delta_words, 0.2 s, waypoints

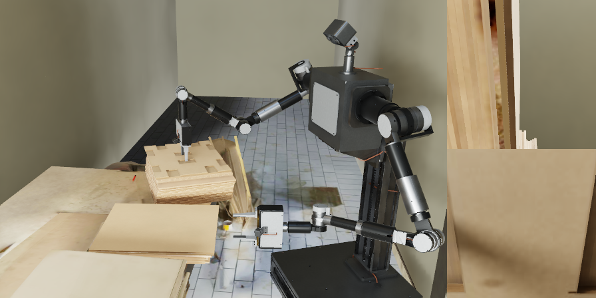R -185 773 2035, 0 100 0, -27 0 96, 78. L 47 821 1447, -100 0 4, 0 -100 1, 80. Base. Camera 913, 0 34 94, 100 0 0

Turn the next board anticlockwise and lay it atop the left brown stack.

R right 1 up 18 near 1 tipaway 0 open 1 L right 1 up 1 close 1
